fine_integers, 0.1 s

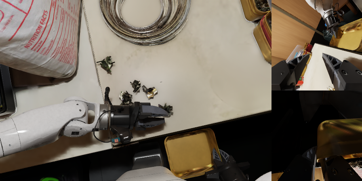R 24 -249 -33, 65 12 -75, -5 99 11, 3. L 170 -77 130, -17 -96 -22, -41 28 -87, 49. Camera 165 -43 852, 14 4 -99, -17 -98 -7
2408,-24937,-3266,-93,24264,1618,288,16974,-7661,12987,3193,-21623,16524,4899

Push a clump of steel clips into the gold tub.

2403,-24938,-3265,-99,24263,1617,0,16851,-5933,11743,6364,-20434,15672,4982
